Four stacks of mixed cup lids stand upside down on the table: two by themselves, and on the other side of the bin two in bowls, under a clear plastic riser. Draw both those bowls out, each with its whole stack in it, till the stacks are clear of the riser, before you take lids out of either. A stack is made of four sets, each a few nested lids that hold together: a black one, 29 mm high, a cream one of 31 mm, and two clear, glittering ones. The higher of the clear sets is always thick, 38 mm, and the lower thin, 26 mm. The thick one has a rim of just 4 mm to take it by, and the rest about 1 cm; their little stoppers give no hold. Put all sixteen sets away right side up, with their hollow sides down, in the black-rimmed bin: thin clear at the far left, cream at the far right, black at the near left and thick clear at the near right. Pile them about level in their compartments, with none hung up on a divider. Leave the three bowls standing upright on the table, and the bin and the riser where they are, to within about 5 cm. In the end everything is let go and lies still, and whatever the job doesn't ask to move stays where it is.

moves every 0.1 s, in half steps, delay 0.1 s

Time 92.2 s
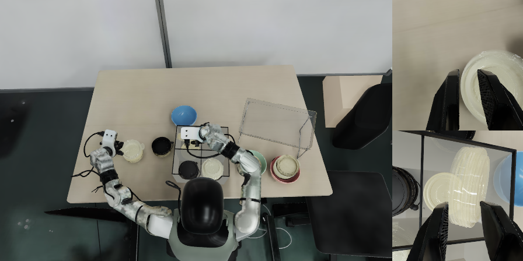C559 R495730375453585525501473596031e545694327 L415740376515564576598502479018e432713306

R511520513506504494490e496518502 L494504502496498502500
R511520513506504494490 L492506500496496502500
R509516514506504494490 L494508498496498502500
R507506512504504496490 L496504500
R509506510 L496502500
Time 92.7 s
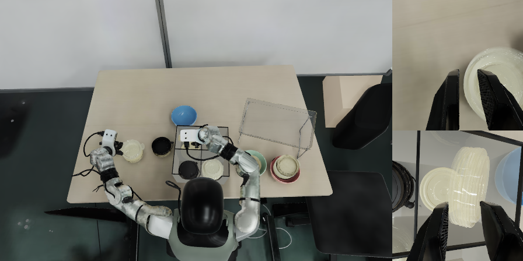C559 R495734376456586526499470595031e545696328 L414741376513566574598503480018e432713307

R511504509
R513504511
R513504511
R511502511
R508502508
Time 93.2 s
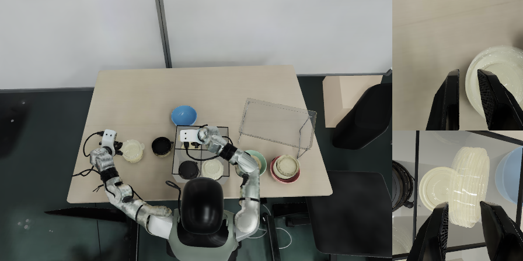C559 R495735376457586527499470595030e544696328 L413742376513566574598503480018e433712308

R504500504
hold
hold
hold
hold
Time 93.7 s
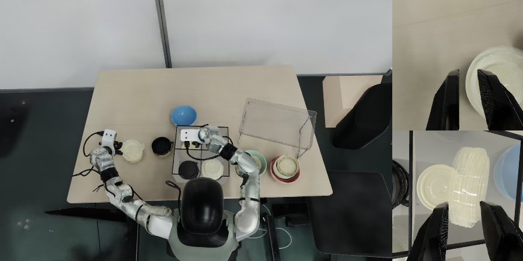C559 R496735377458586528500470595030e544697328 L413742376513566574598503480018e433713308

L504522498
R500500500 L506544496
R496530500498498500490 L508544500
R494560502496498498490 L506524506
R494550500 L502510506
R496532502 L498514500
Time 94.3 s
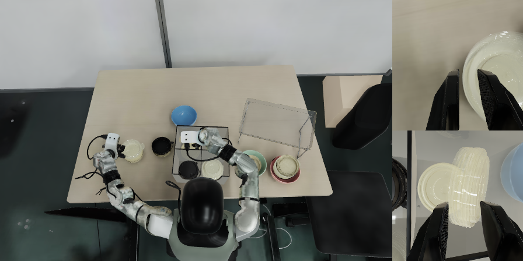C559 R495741377458587526500471596030e544700328 L414749375513567573598504479018e433716307

R496522502 L500520498
R496518502 L500520496498496498482
R496510500 L502520494496496498482
R498502504500498500514 L502520492494498496493
R496500506 L504518492494498496500
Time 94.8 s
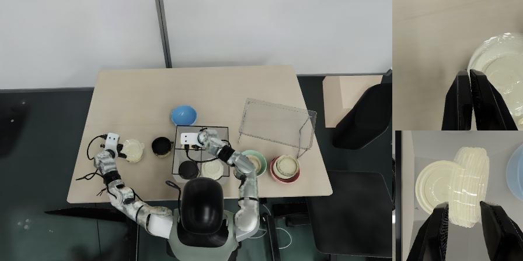C559 R495744378458587526500471596031e543702328 L414749376512564576598506480003e433717307

R496500504498498498508 L502512492494498496500
R496500498 L504502492494500498500
R504484494 L502486492494498496498
R509470489 L502468492
R509450483493504512500 L518446495510504493499
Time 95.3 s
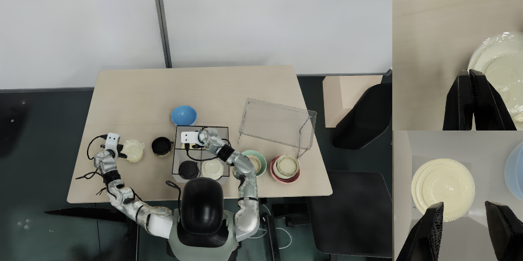C559 R496743379459587526500471596040e543701328 L414749375512567573598504480002e433716306

R503436478481512525500 L536426500526512491499
R496420468474514533500 L562412503537516486499
R488408463474514537500 L576402506543516486499
R490404456474512539500 L586396503543516486499
R490406454474510539500 L590394503545518486499
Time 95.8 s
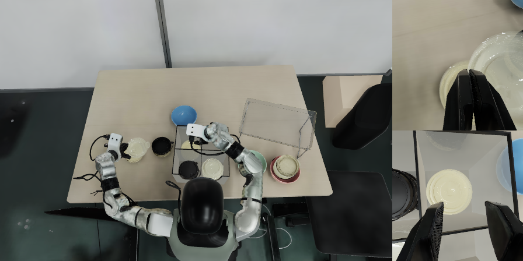C559 R499728375446582521514484598040e549696327 L424738373523555580596500472002e430719299

R494412454474508539500 L592400499543518484499
R494418456474508541500 L590404495541516484499
R498426458476508541500 L586408491539514486499
R498432460476506543500 L586414489539514488499
R500448464476506539508 L577424488537514488499
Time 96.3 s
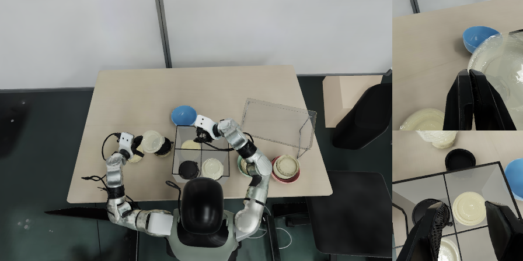C559 R500711368426566516526506596040e555692325 L444721373538527588592499460002e431725295

R500456468478504539508 L571430488535514488499
R499468474483502529505e512524499 L552444491528510491499
R499470476486502531508e512530499 L552444491528510491499
R499470478486504533507 L558444491532510490499
R501476484489502527500 L546454492526508493499
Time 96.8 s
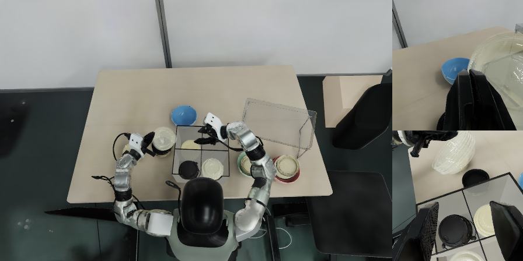C559 R501705364413548513528526592052e560697324 L458711371548506588588501452002e435731296

R499476482487500529508 L546456492526510493499
R499480484487500529508 L544458492526510493499
R497484482487500529505 L544462492524510491499
R493484482489498527507 L536468492524508495499
R491486484489498525506 L530472494522508495499
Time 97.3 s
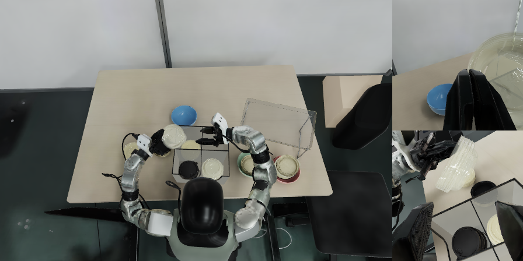C559 R502702363406532514527539588062e563704322 L468703369554488583584504446002e440736299

R493488486491498522500 L526474495520506495499
R493488484493498520500e510518491 L522476495518506495499
R493490486495498516500e512510493 L516482495514504497499
R491490486495498518500 L514484497516504497499
R487492489493496518500 L514484497516506497499
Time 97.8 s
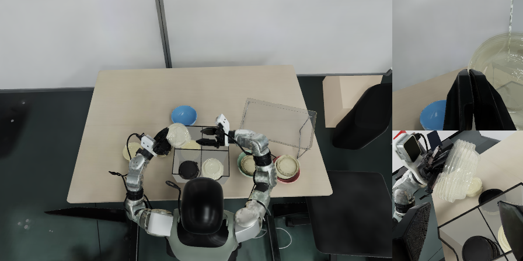C559 R503701362403520516524547585066e564709321 L473700368556476579582507444002e443738300

R489490489491498522500 L516484497520506495499
R489488489491498524500 L514486497520506495499
R491490488495498518500 L510490497514504495499
R491488488499496512500 L504492498508502500499
R493488488500496506500 L502494498
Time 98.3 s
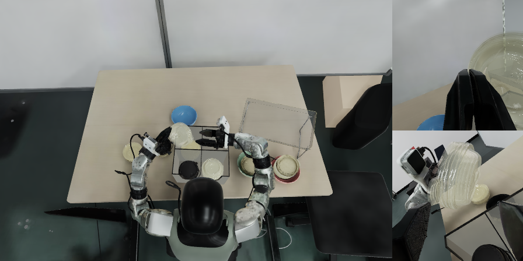C559 R502702362402510517520554581066e564714320 L476698368558466574580510441002e446740300

R493492488500494504500 L500494500
R493494488500494504500 L500494500
R493496488500494504500 L500496500
R494496492
R496498494
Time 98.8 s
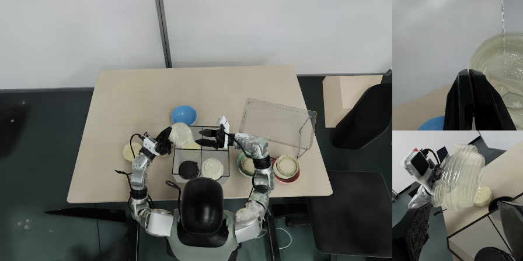C559 R501701361402508516518554582066e564714320 L476698368558466574580511441002e446740300

hold
hold
hold
hold
R476500505498502500500 L498498496504496500499
R452502511496504500500 L498498494510492499499
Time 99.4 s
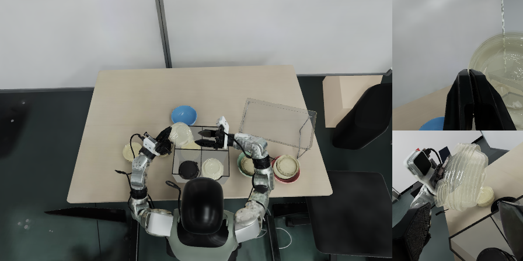C559 R500700361401507515517555582066e563714320 L476698368558465573580511442002e446740300

R454502508 L500498492508492500499
R474500509 L500498496504496498499
R490500507500502498492
R494498504500502498492
R498498504500502498460
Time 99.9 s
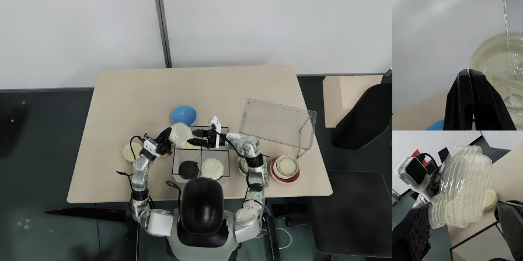C559 R494701362402507516517556581061e559715322 L476697367556462574582514444002e447741299

R498498502500500500460
R500498500500500500460
R500500502500500500460
R500498502502500500460
R500498502502500500460
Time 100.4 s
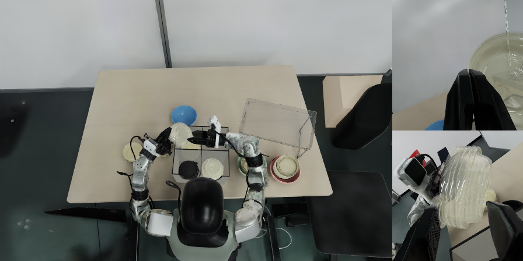C559 R493701362402508516518557581043e559715322 L476697367556462574582513445002e447742299

L500500498500500500517
L500500498500500500517
L489496485500500500512
L479490473
R506506500511496489490 L479494475492500506500
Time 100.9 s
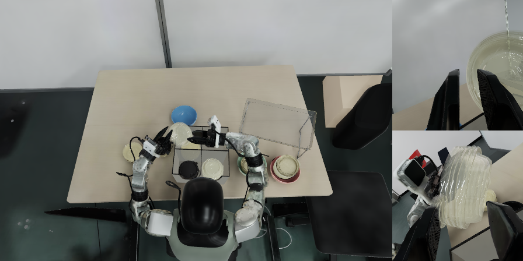C559 R493701362402507516518556581043e559714322 L475697366555462574583513445018e446741298

R512510499525492479490 L485496485485500511500
R522518499532490470490 L488510497477498513500
R526522495534488468490 L486522503473498513500
R531524488534488468490 L482532509473498513500
R535524486534488468490 L481538513473498513500
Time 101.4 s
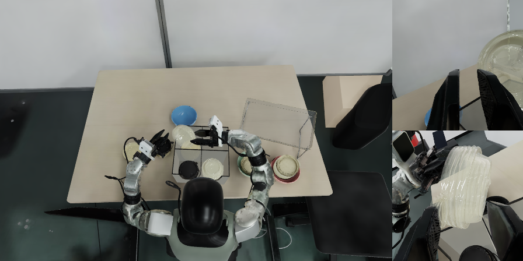C559 R497702361403521512519537591043e563709322 L472698363558477578582514444018e440737296

R539522482534488468490 L477546519473496511500
R539522482534486468490 L475552523473496513500
R539520480534486468490 L473558527473496513500
R541520480534486468490 L472564532473496515500
R541518480534488468490 L470566534473496515500
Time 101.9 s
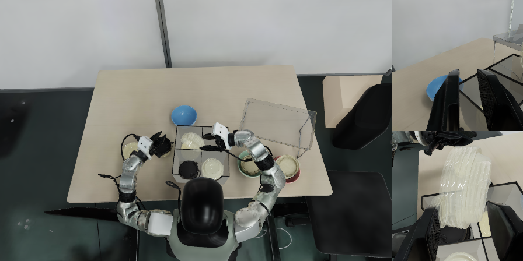C559 R505706357409540509514509599043e570704318 L467708367558499582581510443018e436733296

R541518480534488470490 L468568536475496515500
R539520482534488470490 L466568536475496515500
R539520482534488468490 L466570536475494515500
R535520484534486468490 L464568536475494517500
R535520484532486468490 L464570536475496517500
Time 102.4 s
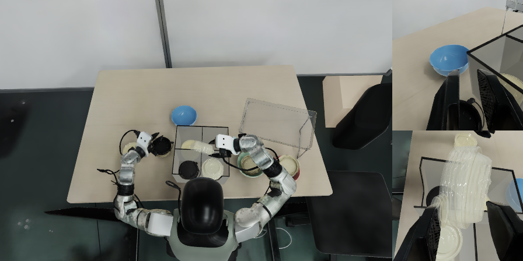C559 R513709351419558512501481598043e576700312 L462723375556521581581507442018e435729299

R533522486532488468490 L462568536475496517500
R531520488532488468490 L462570534475494517500
R528522491532488468490 L464566530475494517500
R526522493530488468490 L463562528475494517500
R524526495530488468490 L465558524475496517500
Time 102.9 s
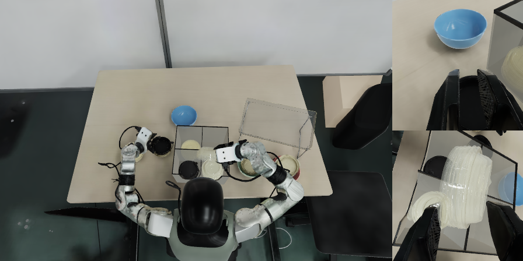C559 R518712347433572519482460590043e580698306 L457737382551541575581505442018e436725305

R522526497528490470490 L467550520477496515500
R516520499521494479490 L475536513483496511500
R514520501519494481490 L481530511485496511500
R512522505519494481490 L482524509485496511500
R512522505521496479490 L484522509485496511500
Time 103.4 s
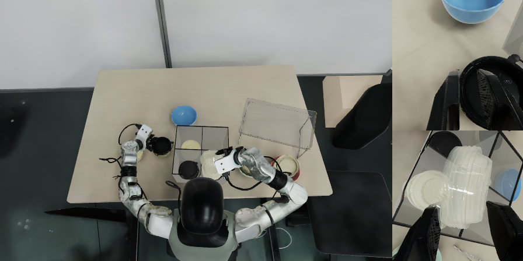C559 R521716344445579527465449578043e581696303 L453746385546556569582504442018e439722312

R510516507513500487490 L486514505490498507500
R510514507511500489490 L490510503490498507500
R511514509511500489490 L492504504492498506500
R508518508513498487490 L492502506490498507500
R508520508513498487490 L490506505490496507500
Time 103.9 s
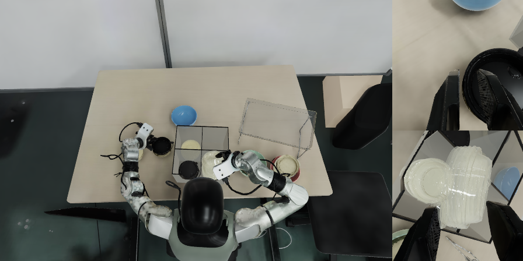C559 R521720344453582533455446571043e582696302 L452749386542564564582503442018e441719315

R508518508511500487490 L490506503490496507500
R508512508508502494490 L494504500494498506500
R509506510504504498490 L494498502
R507502510 L496494504
R509502510 L496492504
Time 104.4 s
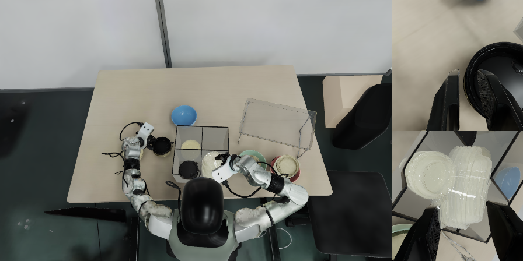C559 R521722344457583536449445566043e582696302 L451751386540569561582503443018e442718317

R508502508 L498492504
R508502508 L496494502
R504498508 L496494502
R504498506 L498496502
R502498504
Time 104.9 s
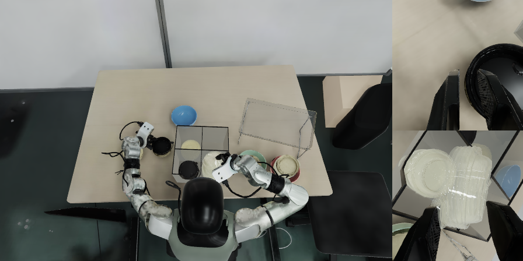C559 R522723344457582537450444566043e582697302 L451750387539569561582504443018e442718317

hold
hold
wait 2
R498530502 L498516498
R498560506 L498530498
R498572504498500498490 L500536498
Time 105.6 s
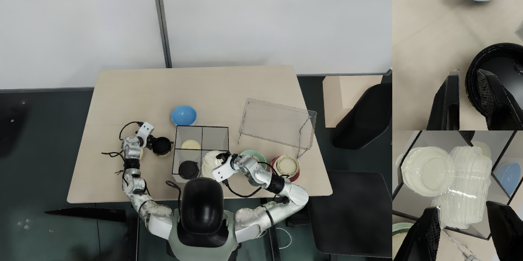C559 R522725345457582538452444567043e582697302 L450751386539569561582504443018e442718317

R496552502 L504534500
R496536500 L502530500
R496520500 L502522500500500498483
R496510498 L502514500500500498483
R494502500498498500514 L502506500500500498494
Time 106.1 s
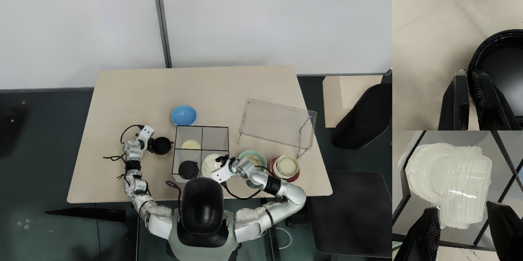C559 R522734347458583538452444568043e582701302 L450756386539569561582503443005e443720317

R494500500498498500505 L504506500
R496498500498498500509 L504502498
L504498498
R503486490 L504482498
R511476483 L502466498
